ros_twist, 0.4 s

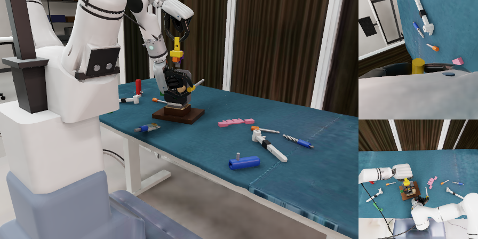R 364 -89 156, 41 -82 -40, 6 46 -89, 15, tips -8 100 115, -25 113 146, -24 69 86, -40 74 73, -55 78 62. L 456 55 295, -2 3 -100, 29 -96 -3, 17, tips -13 97 116, 3 116 149, 10 72 83, 28 75 80, 45 79 71. Camera -314 -648 377, 70 63 -35, 67 -74 0

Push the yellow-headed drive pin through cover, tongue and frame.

right_twist: {linear: {x: -0.027, y: 0.105, z: 0.015}, angular: {x: 0.02, y: 0.16, z: 0.21}}
right_gripper: {position: 0.000}
right_thumb: {thumb_x: 0.000, thumb_y: 0.000, thumb_z: 0.000}
right_index: {index_x: 0.000, index_y: 0.000, index_z: 0.000}
right_middle: {middle_x: 0.000, middle_y: 0.000, middle_z: 0.000}
right_ring: {ring_x: 0.000, ring_y: 0.000, ring_z: 0.000}
right_little: {little_x: 0.000, little_y: 0.000, little_z: 0.000}
left_twist: {linear: {x: 0.000, y: 0.000, z: 0.000}, angular: {x: 0.00, y: 0.00, z: 0.00}}
left_gripper: {position: 0.000}
left_thumb: {thumb_x: 0.000, thumb_y: 0.000, thumb_z: 0.000}
left_index: {index_x: 0.000, index_y: 0.000, index_z: 0.000}
left_middle: {middle_x: 0.000, middle_y: 0.000, middle_z: 0.000}
left_ring: {ring_x: 0.000, ring_y: 0.000, ring_z: 0.000}
left_little: {little_x: 0.000, little_y: 0.000, little_z: 0.000}
